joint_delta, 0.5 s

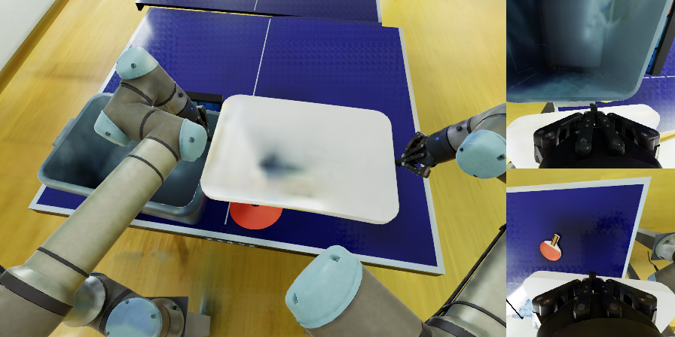R joints 41 -108 107 -83 -68 -131, 393 -401 316, 20 32 -93, -97 18 -15, 0. L joints 65 -95 101 -110 -107 75, 486 142 315, 9 -35 -93, 97 -17 15, 0. Camera -3 5 979, 50 1 -87, 0 -100 -1

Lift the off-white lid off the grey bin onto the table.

R466521492501495458499 L457502514470507452501
